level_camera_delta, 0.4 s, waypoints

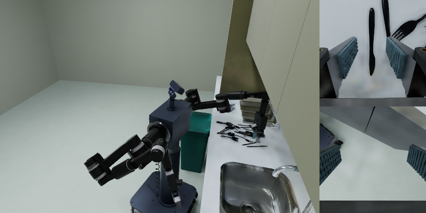R 90 942 727, 24 96 -12, 16 -16 -97, 84. L 696 935 1241, 1 100 -1, -6 1 100, 41. Base. Head 47 35. Camera 1005, 0 47 88, 100 0 0

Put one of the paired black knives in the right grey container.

R500500500500500500500 L489519497500500494481 B500500500
